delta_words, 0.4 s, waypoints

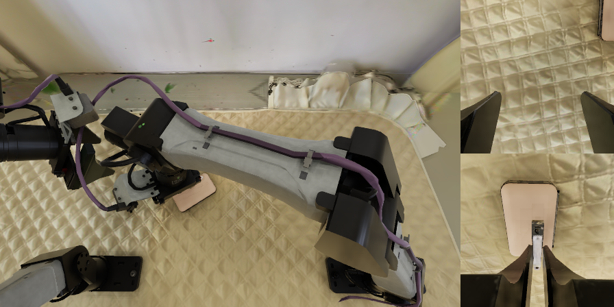R -110 483 136, -20 97 -13, -54 1 84, 10. L -281 401 179, 56 74 37, 55 1 -84, 84. Camera 547, -2 91 41, 100 2 0

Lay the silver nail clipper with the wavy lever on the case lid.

R right 3 up 10 near 2 ccw 1 close 10 L right 0 open 1
